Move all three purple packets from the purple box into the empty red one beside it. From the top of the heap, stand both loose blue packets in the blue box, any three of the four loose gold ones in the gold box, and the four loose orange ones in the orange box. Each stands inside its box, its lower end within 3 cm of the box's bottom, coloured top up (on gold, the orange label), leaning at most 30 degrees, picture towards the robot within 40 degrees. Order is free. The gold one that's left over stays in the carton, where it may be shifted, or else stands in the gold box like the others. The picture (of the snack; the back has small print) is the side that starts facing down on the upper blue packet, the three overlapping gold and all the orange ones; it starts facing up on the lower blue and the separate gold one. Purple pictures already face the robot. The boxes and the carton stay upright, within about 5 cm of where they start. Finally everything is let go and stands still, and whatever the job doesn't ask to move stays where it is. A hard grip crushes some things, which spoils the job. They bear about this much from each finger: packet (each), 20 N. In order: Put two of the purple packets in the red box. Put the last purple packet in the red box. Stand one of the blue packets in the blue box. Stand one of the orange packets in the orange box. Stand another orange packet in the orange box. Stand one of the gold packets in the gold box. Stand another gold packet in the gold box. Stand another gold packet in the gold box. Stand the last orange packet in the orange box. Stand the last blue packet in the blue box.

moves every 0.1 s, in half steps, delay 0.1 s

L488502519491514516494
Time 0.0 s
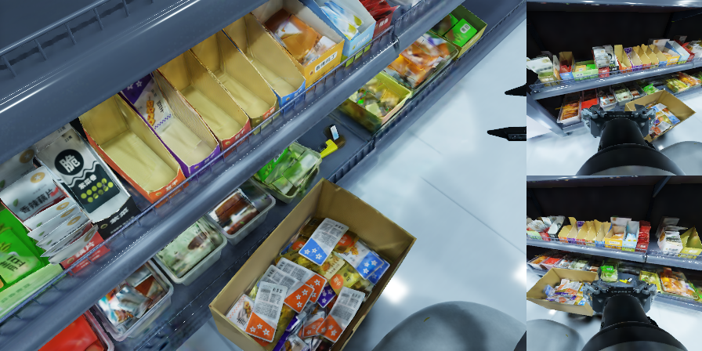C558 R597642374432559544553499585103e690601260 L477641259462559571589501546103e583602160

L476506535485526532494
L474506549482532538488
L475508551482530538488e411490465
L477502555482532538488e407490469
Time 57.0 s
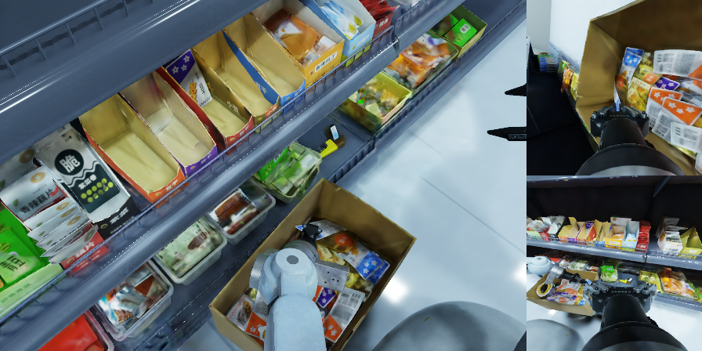C558 R597642374432559544553499585103e690601260 L529721354527573562479568430008e509628224

hold
hold
hold
R500500500500500500494 L494486495499500499505
R500500500500500500494 L490470491
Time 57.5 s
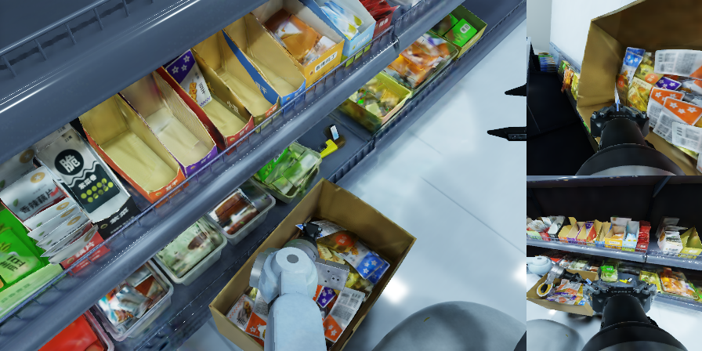C558 R597642374432559544553499585103e691600261 L529721354527573562479568429006e508628224

R500500500500500500488e528472514 L485458489
R500500500500500500488e536464520 L487452494
R501504496499498499488 L487436494
R499500499500500500488 L483424492
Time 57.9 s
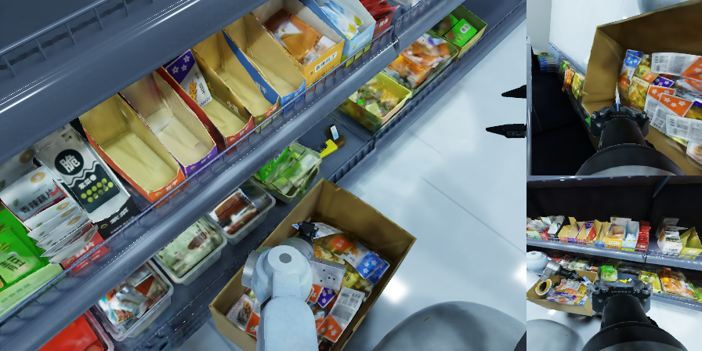C558 R597642374432559543553499585089e694597262 L526714351527574561479567428005e505626220

R500498503500502500489e528470517 L480414490
R500500503500500500492e535462521 L480408492
R500502494 L492400488511502485500
R501502499 L505392483518502471500
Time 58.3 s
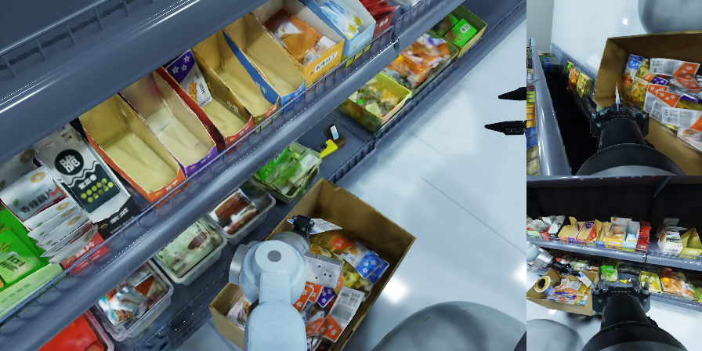C558 R597642374432559543553499585077e697594264 L523698348530573562480568429005e501622213

L507404474521498462500e496482436
Re526468519 L517414472520496454500
Re529464521 L519428476518492451500
R500504497 L510440480515486454500
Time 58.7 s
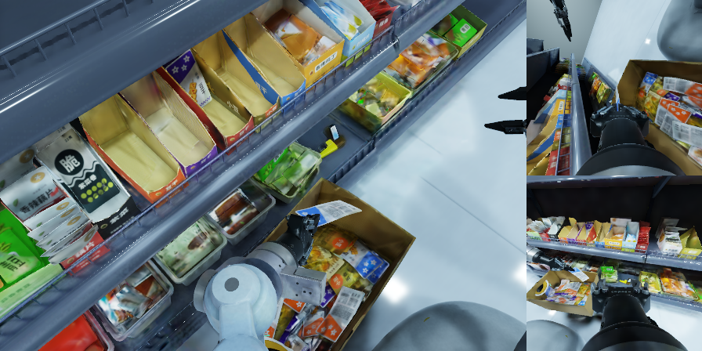C558 R597641374432559544553499585077e699592265 L526679343547552571503579439005e500618202

R472496474498494523500 L511454485513482455500
R444492452498488544500 L512462487512480454500
R435500441494488551500 L511470494512478454500e521504474
R429498444491488551500e492516500 L510472498511476456500e523506478
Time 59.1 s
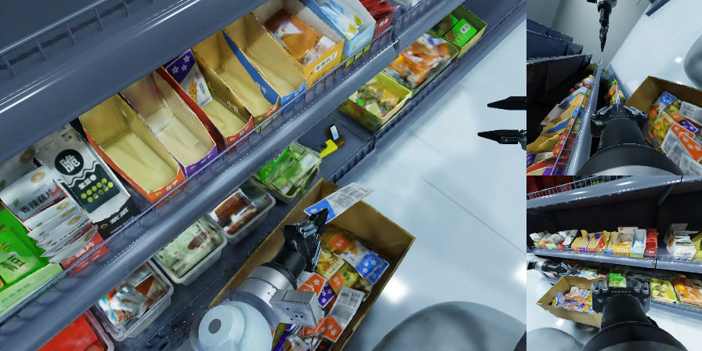C558 R589640367419544538546509588077e698592263 L528669341551528582537578450005e504619195

R423496448487490550500e492528517 L511478502509476457500
R418496450485490549500 L512476508511474456500
R410494459480494549500 L511472515512474454500
R408494468473498548500 L509468517512474454500
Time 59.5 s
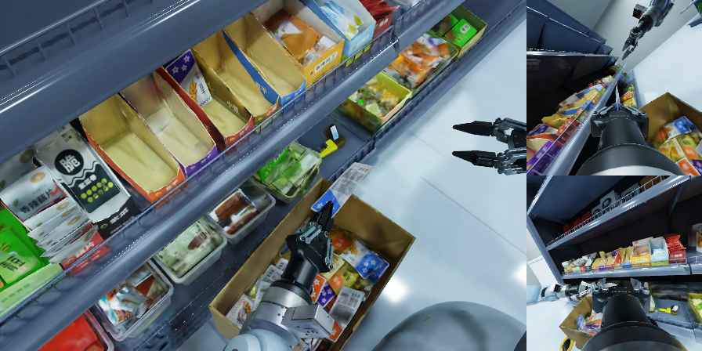C558 R572638355405514527531531590077e693600264 L529663343540506591568565466005e511622192

R404492480467502543500e466558534 L508460524511476456500
R406496490461504537500e469552540 L508452529511476456500
R414504500456502533500 L506432538511480453500
R421512509453502531500 L509418541513484450500
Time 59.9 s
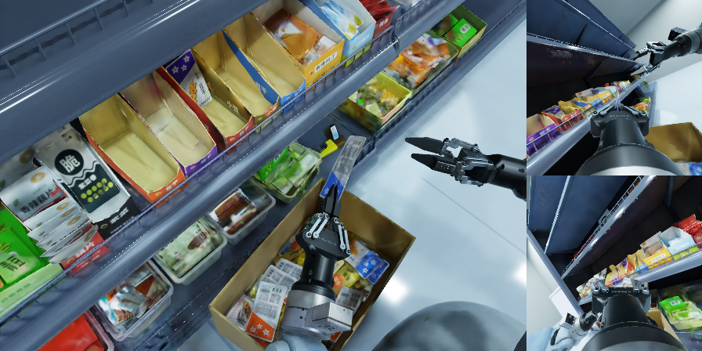C558 R552635351404491526516559579077e684612269 L530655348523489597590540483005e521627192

R436524514456492528500e468548562 L508402545512490454500
R447534514457484526500e479542586 L509394546508494456500
R475536513476488511500 L508426527506498476500
R496526507492498500500 L508462510505500494500e517508505
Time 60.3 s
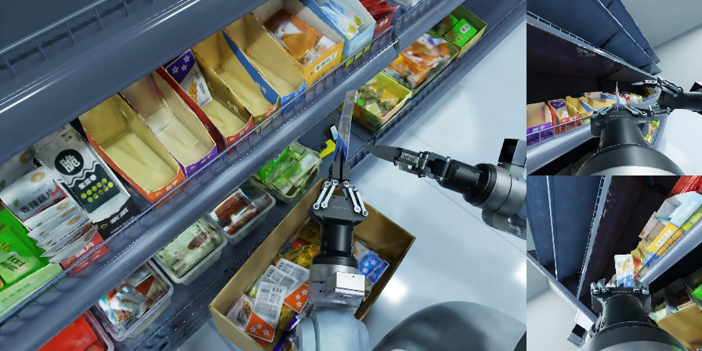C558 R539637352405478523496580560077e675622278 L531639356510479597599511492005e526630195

R510516507 L499492501e513504501
R509512508
R507512507
R509512508
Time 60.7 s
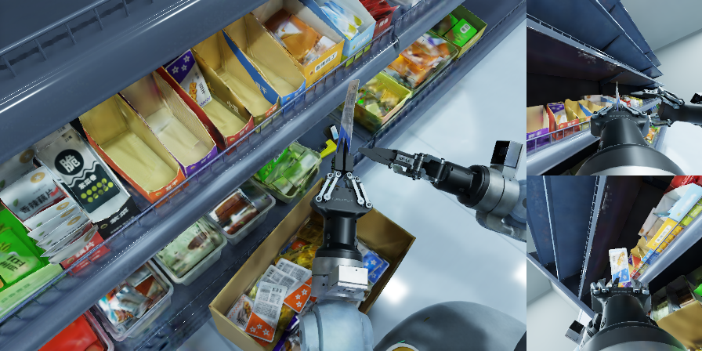C558 R538638352405478523495581559077e674623279 L531636357510477597599510492005e528631196

R507510504
R506506503
R501504501
hold
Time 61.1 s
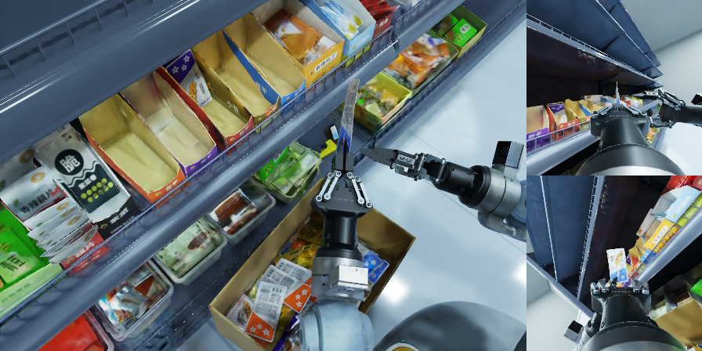C558 R539639353405479524496581558077e675623280 L531636357510477597599510492005e528631196

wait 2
R484504499508502500500
R470508500517502499500
R475504501513500501500e493510531
R479500502507500501500e500506535
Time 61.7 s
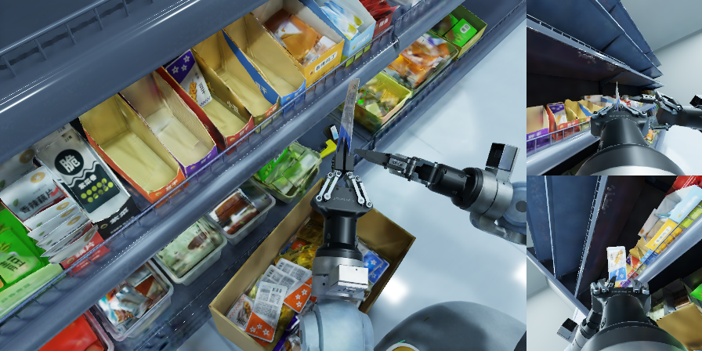C558 R536640353405478523497577563077e673625281 L531636357510477597599510492005e528631196

R477502501506500500500
R476498500506500500500
R485498502
R487496502e503502524
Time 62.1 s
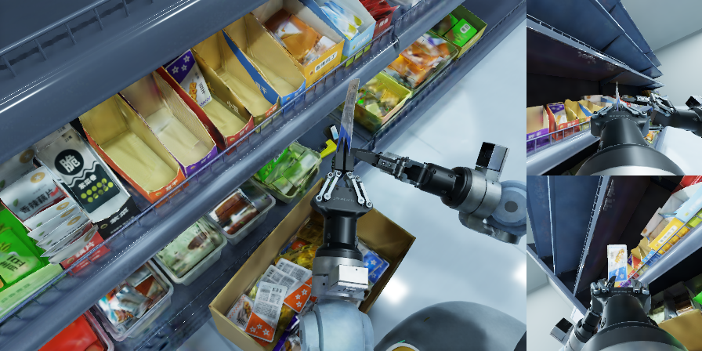C558 R532640353405477522498575566077e672626286 L531636357510477597599510492005e528631196

R486496503e504500528
R485496502
R486496503
R486496503
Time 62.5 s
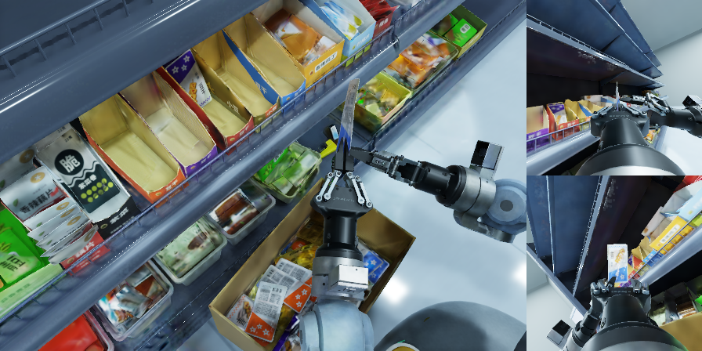C558 R530640353405477522498575566077e672626289 L531636357510477597599510492005e528631196

R490496502
R493498499e502500515
Re503498514
hold
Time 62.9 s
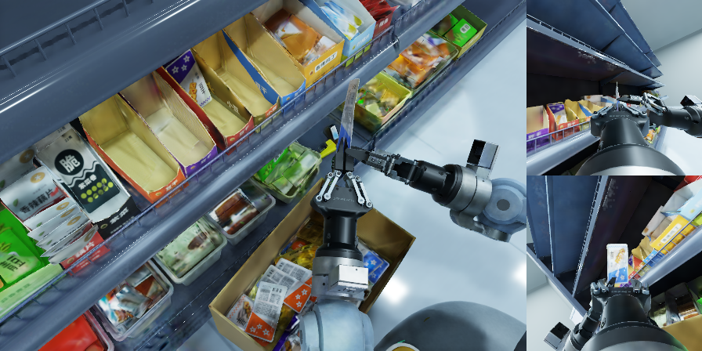C558 R529639354405477523498575566077e672627290 L531636357510477597599510492005e528631196

hold
hold
R499498501501500501494
R500498500501500501494
R500498500500500500488
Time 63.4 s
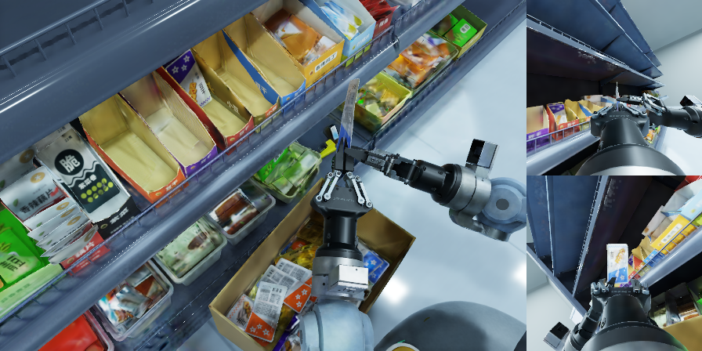C558 R529639354405477522498574567074e672627291 L531636357510477597599510492005e528631196

R500500500500500500488
R500500500500500500488
R500500500500500500488
R500500500500500500491
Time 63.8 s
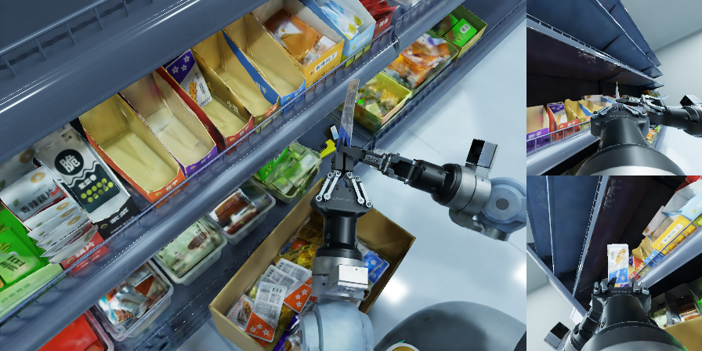C558 R528639354405477522497574567062e672627291 L531636357510477597599510492005e528631196

R500500500500500500494
R500500500500500500494
R500500500500500500504
hold
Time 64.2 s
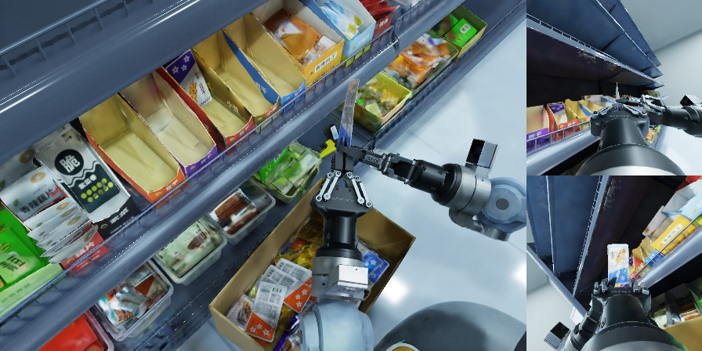C558 R528639354405477522497574567061e672627291 L531636357510477597599510492005e528631196

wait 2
L501500499500500500517
L501500499500500500517
L503500500500502500514
R500502500500500500504 L503500500500502500505
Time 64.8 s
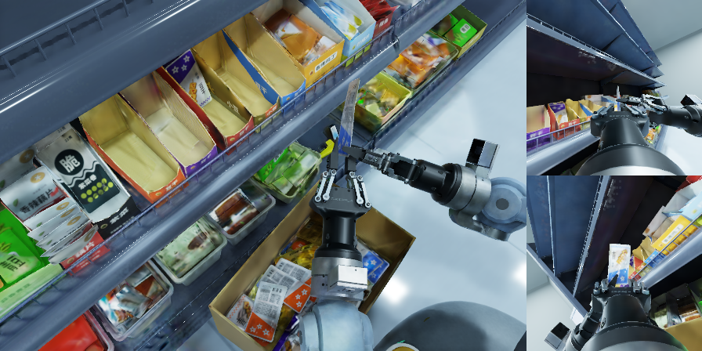C558 R528639354405476522497574567059e672627291 L530636357509477597599510493018e528631196

L504500501
L504500501
L503498500
L500506470
L496514439
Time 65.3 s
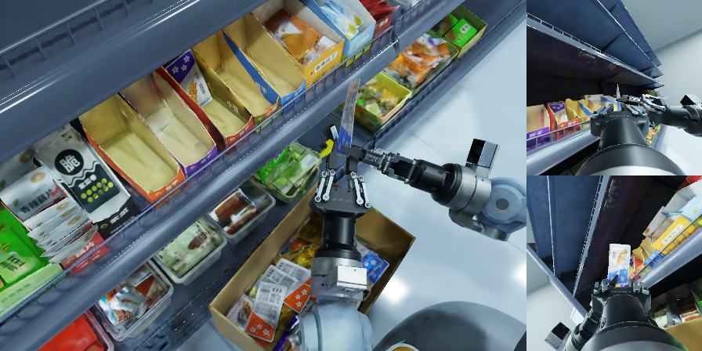C558 R528639353405476522497574567059e672627291 L530637356510477597599510492021e528630194

R502504504 L492518420
L485520421
L484532429495502509500e506472443
Re508496512 L486542436490506517500e500472449
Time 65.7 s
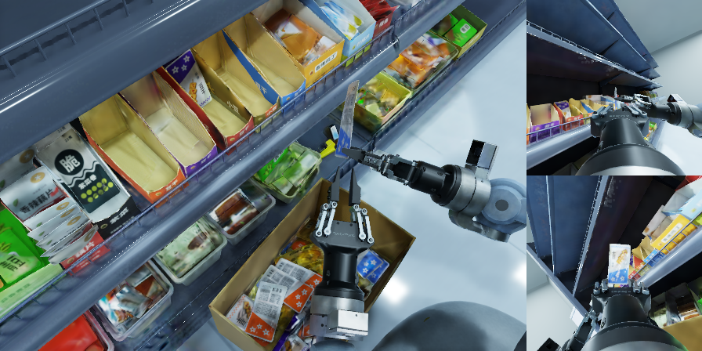C558 R528640353405477522497574567058e672627292 L531639342513477596599511490021e526625184

R492490515521498492500e508498539 L482552457483510531500
R483486525543494485500 L486558477479516541500
R483474536552494485500 L484556488477518544500
R485476538550496486500 L480554490477518544500
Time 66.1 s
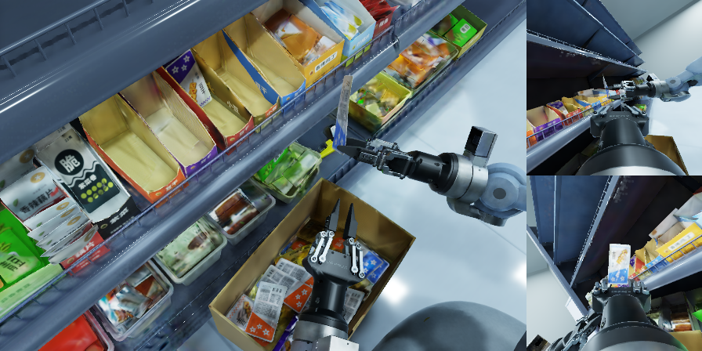C558 R526638356403480516500560580058e673626299 L531650334527493596592531477021e522620178

R486476536552496488500 L483552490479520543500
R485474535552496488500 L481554491479522543500
R487476535552498488500 L480556490477522544500
R487474532552498488500 L478554491478520545500e470490516
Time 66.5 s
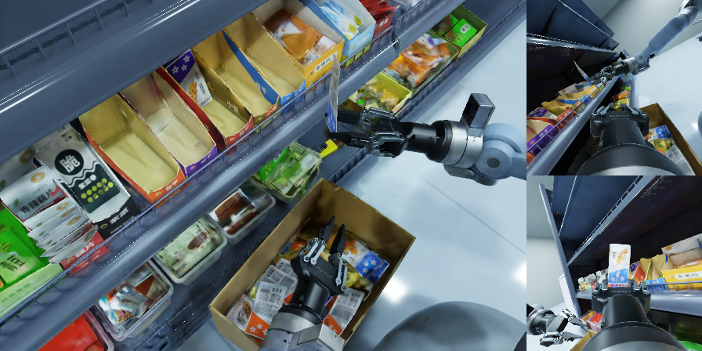C558 R524635363401486506502527596058e673625311 L530662331541519589573552456021e512615180

R489472530553498489500 L477552493481522545500e474496520
R489468530553498489500e495492541 L474554493484520542500
R489470527552496490500e493492537 L467556492485520543500
R487468529552496490500 L468562487484520545500
